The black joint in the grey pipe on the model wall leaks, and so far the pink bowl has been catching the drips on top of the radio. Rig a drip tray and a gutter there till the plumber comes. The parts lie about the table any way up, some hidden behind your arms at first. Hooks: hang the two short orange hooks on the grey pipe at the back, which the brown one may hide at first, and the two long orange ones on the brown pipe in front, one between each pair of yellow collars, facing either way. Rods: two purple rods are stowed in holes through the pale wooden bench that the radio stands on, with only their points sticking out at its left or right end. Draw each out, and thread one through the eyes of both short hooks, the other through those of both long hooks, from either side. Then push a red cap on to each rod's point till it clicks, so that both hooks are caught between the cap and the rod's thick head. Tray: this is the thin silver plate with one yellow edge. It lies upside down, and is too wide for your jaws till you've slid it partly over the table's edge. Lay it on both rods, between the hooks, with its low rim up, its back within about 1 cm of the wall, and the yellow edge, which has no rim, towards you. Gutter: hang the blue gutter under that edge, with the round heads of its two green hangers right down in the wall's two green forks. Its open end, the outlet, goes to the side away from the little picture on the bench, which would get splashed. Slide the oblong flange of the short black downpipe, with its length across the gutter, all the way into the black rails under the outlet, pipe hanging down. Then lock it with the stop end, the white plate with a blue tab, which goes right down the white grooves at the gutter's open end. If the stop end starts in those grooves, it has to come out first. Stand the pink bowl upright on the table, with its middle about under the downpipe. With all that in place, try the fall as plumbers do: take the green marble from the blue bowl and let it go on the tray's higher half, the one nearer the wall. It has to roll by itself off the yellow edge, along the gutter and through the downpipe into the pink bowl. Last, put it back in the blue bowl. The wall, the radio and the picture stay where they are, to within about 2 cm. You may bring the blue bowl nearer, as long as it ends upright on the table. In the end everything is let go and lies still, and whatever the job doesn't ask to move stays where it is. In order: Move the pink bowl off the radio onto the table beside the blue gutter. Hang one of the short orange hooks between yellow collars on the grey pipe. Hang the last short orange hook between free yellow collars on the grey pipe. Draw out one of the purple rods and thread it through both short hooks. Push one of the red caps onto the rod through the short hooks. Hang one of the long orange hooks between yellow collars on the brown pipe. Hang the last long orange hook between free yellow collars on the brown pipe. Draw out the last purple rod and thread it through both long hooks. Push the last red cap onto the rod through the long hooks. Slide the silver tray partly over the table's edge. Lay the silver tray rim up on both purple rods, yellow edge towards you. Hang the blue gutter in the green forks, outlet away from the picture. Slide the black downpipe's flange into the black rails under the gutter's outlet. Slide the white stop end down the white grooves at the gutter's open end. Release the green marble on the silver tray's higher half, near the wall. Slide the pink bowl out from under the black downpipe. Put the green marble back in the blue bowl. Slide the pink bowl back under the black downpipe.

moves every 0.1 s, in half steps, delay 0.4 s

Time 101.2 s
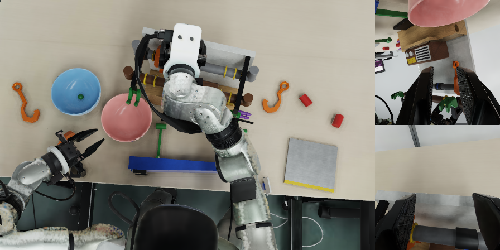C575 R504662341505543590599511489056e529665275 L452701298566545560442480579024e425647243

R543490506501498510500
R543494502501498510500
R555500500501500510500
R575500501502502512500
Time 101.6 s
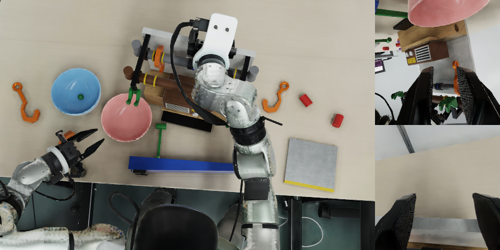C575 R518660344505543590597519486056e537665276 L452701298566545560442480579024e425647243

R546496499501498510500
R546504495499500508500
R553514492499502508500
R571518490499506508500
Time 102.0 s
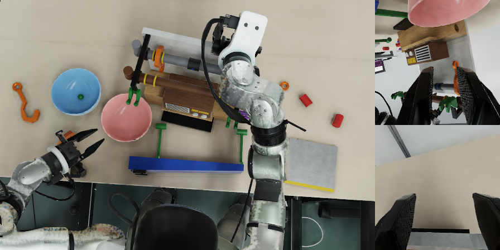C575 R529661345505542591596523484056e544666274 L452701298566545560442480579024e425647243

R546508493501502506500
R541514490497502505500
R547528487495504505500
R561538485493508505500e520522487
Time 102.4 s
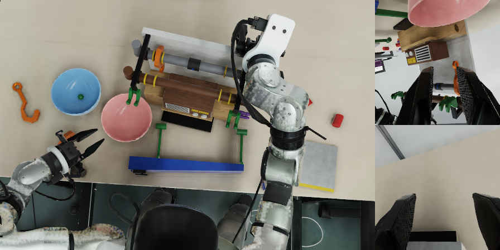C575 R540664344507543590594527480056e550668273 L452701298566545560442480579024e425647243

R552542484491508505500e516524488
R552546484488510504500
R550550483486510504500
R542556482484512504500
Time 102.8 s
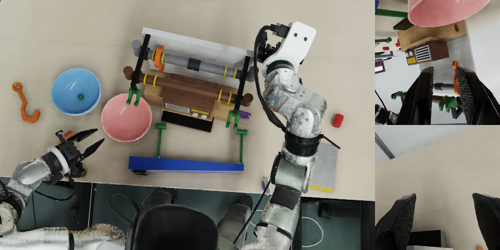C575 R549669342509547588593528476056e555671270 L452701298566545560442480579024e425647243

R534564481482512505500
R532568481480512503500
R518542487488506504500
R512546486486508504500
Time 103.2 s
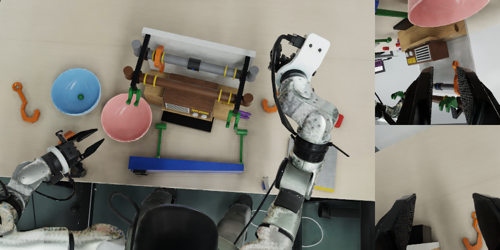C575 R559679339514555583590527467056e558676268 L452701298566545560442480579024e425647243

R512560482482510503500
R511572480478510503500
R506550485484508502500
R500552484482508503500
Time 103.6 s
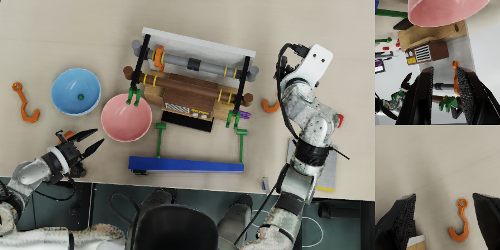C575 R563690336519563575588523458056e559680266 L452701298566545560442480579024e425647243

R493564479480508501500
R492576475476508501500
R495552482482506501500
R488546484484506498500
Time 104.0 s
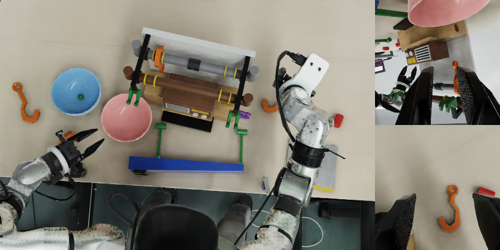C575 R565701333522571566585519451056e558684265 L452701298566545560442480579024e425647243

R483552478482506499500
R481552479482506499500
R485538482486504498500
R488532486488504498500
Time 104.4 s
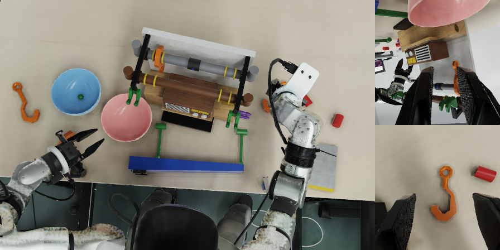C575 R563712329525579556583513446056e556687264 L452701298566545560442480579024e425647243

R493520491493502497500
R491514493495502497500
R489512493495502497500
R487512494
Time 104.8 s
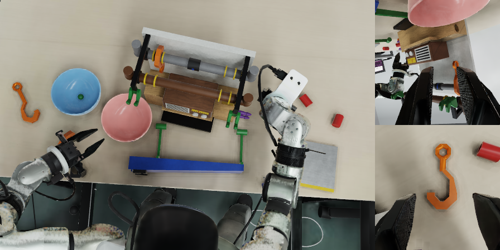C575 R560720326526584547582507443056e553690264 L452701298566545560442480579024e425647243

R489512493496502499500
R489510493496502499500
R489510493496502499500
R491510493496502499500
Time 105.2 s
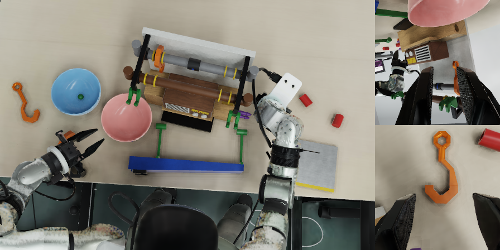C575 R558723325528585544581504441056e552692264 L452701298566545560442480579024e425647243

R493506495
R496502499
hold
hold
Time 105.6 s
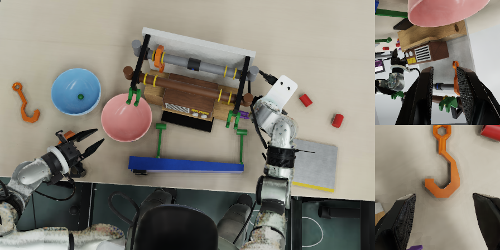C575 R556725323530586542580502440056e550693263 L452701298566545560442480579024e425647243

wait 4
R503514508
R508526511
R512526510
R514522510
R512518510
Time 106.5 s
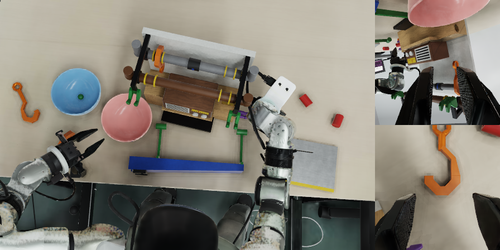C575 R556726323530586541580501440056e550694263 L452701298566545560442480579024e425647243

R512516510
R511514508
R511514508
R511512508
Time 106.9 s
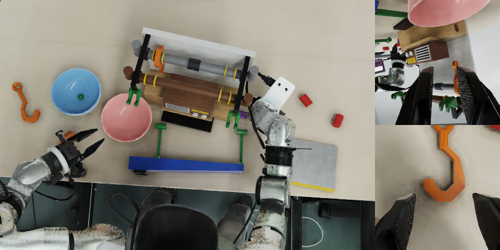C575 R557731325530586541580501440056e550693264 L452701298566545560442480579024e425647243

R511512508
R509508505
R508504503
R506502499
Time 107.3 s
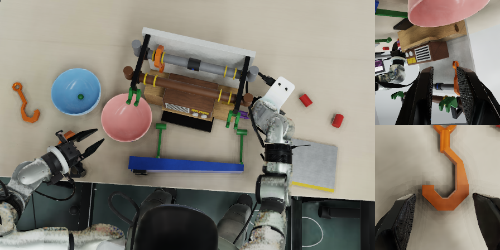C575 R558734326530586541580501440056e550692265 L452701298566545560442480579024e425647243

R506502497500500498478
R504502497500500498478
R504502497500500500488
R504502497498502500489
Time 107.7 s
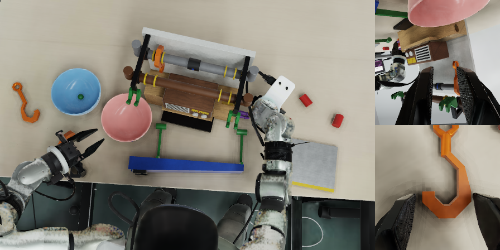C575 R559734327530586541580501440056e550691265 L452701298566545560442480579024e425647243

R502502498498500500489
hold
hold
hold
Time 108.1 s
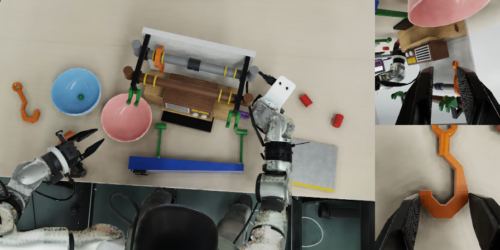C575 R559734327530586541580501440047e550691265 L452701298566545560442480579024e425647243

hold
R499484496500496500490
R499468492500492500490
R497454482502480502490
R493446477505468503490
R491450467504460501490
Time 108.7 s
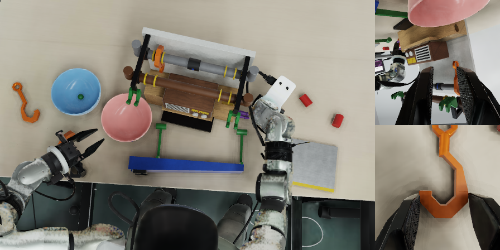C575 R559734327530586541580500440047e551691265 L452701298566545560442480579024e425647243

R487452465505456503490
R487464465505454503490
R489472465505454503490
R489490463505454503490
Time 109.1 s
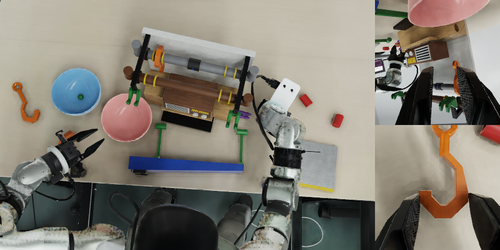C575 R561728321525587543588498452047e555692261 L452701298566545560442480579024e425647243

R488500461505454503490
R491514463504456501490e549488448
R495520466504460499490e551480448
R491518479502472502490
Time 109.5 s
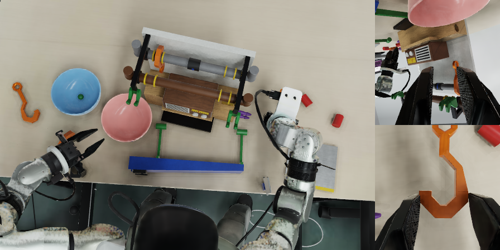C575 R561725313513587548597498477047e562693255 L452701298566545560442480579024e425647243

R484516486503476504490
R492514489504482501490
R499514490504484499490
R497508494504486501490e519480479
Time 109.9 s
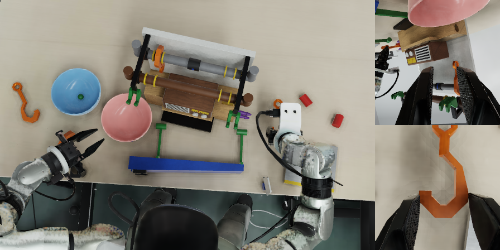C575 R561728306501587549600499500047e569691247 L452701298566545560442480579024e425647243

R500504498504490501490e518480483
R498508498504494501490
R490512501503496506490
R501510504
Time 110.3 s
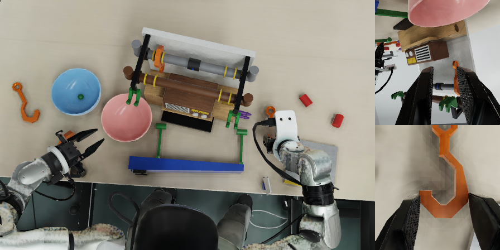C575 R559732303495587549599500511047e572690244 L452701298566545560442480579024e425647243

R505506505
R505502505
R505500503
R504500501502502500514
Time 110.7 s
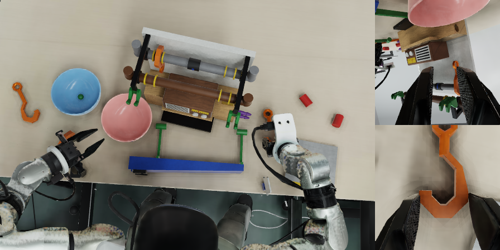C575 R559734302493587549599500515047e573688242 L452701298566545560442480579024e425647243

R502500502502502500512
R502498502502502500508
hold
hold
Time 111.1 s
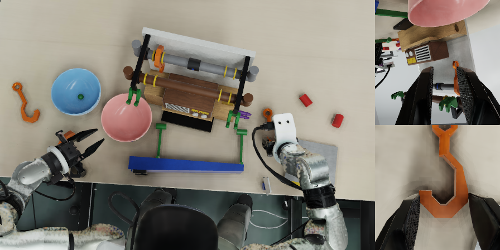C575 R559734303493586550599500515050e573688242 L452701298566545560442480579024e425647243

hold
hold
hold
hold
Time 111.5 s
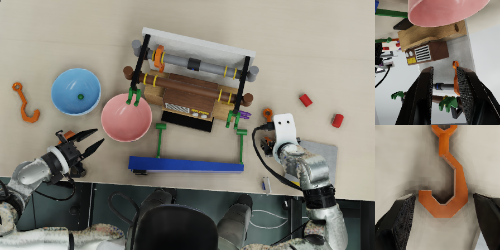C575 R559734303493586550599500514057e573688242 L452701298566545560442480579024e425647243

hold
R501486494 L516504500493496493500
R502476486 L532508499486494486500
R501460478 L552512499477490477500
R499450478498500500500 L564514497472490472500
R495458509484500500500 L570516492467488468500
R489474538470498500500e479450592 L569516488467490468500
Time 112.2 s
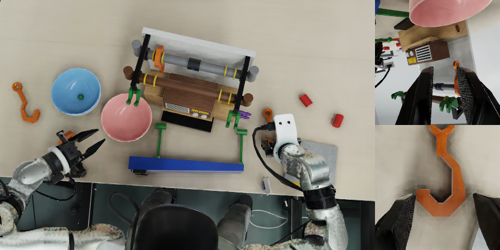C575 R560733302494586550599499514057e574688242 L454702297567545559441485579024e425648243

R494492553459500496500e460436615 L564514485465490469500
R499514538451504495500 L562512483465490471500
R510520527458506492462 L558508482463490471500
R523518517468508490462 L558508480463490471500
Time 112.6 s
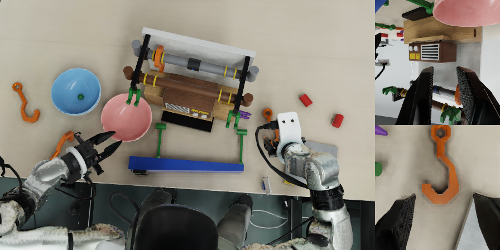C575 R559723306494588548599499515057e572682247 L465704296571544555435509575024e424649244

R525514503480506491476 L553506478463490471500
R520506501493504493495 L549504479463492471500
R514502498 L546502479463492471500
R507498503 L542500482463490471500
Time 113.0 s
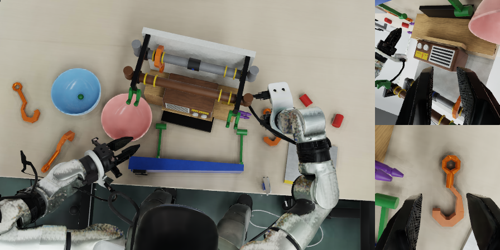C575 R556723313494596526599502515025e564673263 L475706294574543551434535566024e423652245

R506498501e500484502 L540500482463490471500
R507498503e500482502 L536498485463488471500
L533496487463488471500
L531494490463488471500
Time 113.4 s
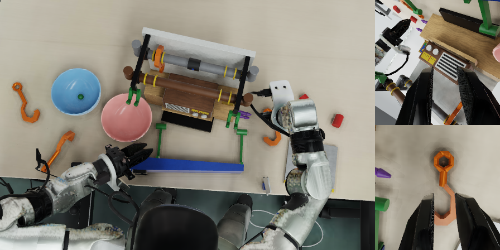C575 R558725313496597523599501514020e561671266 L482707290578540547438559552024e422656246

L529494492465488471500
L527494494465488469500
L524494497465488469500
L522492499465488469500
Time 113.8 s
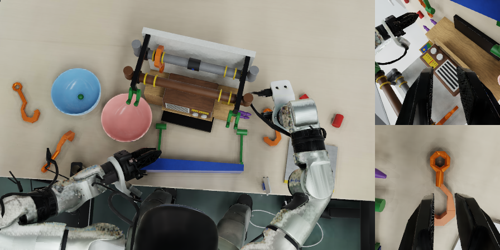C575 R559725313498597523599499514020e562669266 L487707289581537546446578532024e421660248

L518490501465488469500
L518490501467488468500
L517490504467490468500
Re500486500 L519490503467490466500
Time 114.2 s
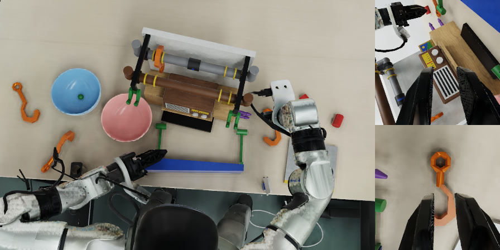C575 R558725313497597523599499514020e561669266 L490707289583532546459591510024e421663249

Re500486500 L517488504467490466500
L516488502467490466500
R499504496 L514488502467490466500
L516488502467492464500
